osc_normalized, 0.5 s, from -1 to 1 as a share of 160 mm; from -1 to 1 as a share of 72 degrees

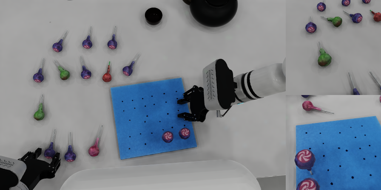R 316 -102 24, 6 58 -81, 100 -10 1, 31. L 225 247 21, 60 -19 -77, -31 -95 0, 42. Camera 103 20 774, 33 -3 -94, -8 -100 0

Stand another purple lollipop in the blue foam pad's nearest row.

[0.000, 0.000, 0.000, 0.000, 0.000, 0.000, 0.01, 0.011, -0.005, -0.014, 0.002, -0.001, -0.005, 0.60]
